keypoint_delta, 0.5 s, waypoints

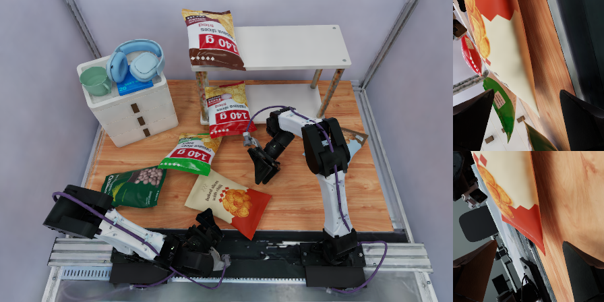R 104 888 400, -63 53 -57, 37 85 37, 83. L -83 899 263, 50 54 68, -38 84 -39, 83. Camera 953, -2 86 51, 100 2 0

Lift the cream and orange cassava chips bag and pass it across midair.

R493509487494473500491490485 L509516513525480518504456504
